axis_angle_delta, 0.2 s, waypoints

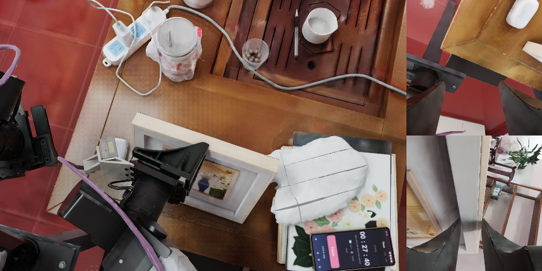R 282 -17 237, 91 -16 -37, 37 -4 93, 25. L 193 258 188, 12 3 -99, 50 -86 3, 66. Camera 198 -49 833, 19 5 -98, 26 -97 0

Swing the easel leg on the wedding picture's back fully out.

right position: -0.1 -0.1 -0.5; rotation: -0.84 0.25 0.47 1.1; gripper: 0.0
left position: 0.1 0.0 0.0; rotation: 0.27 -0.03 0.96 0.5; gripper: 6.6
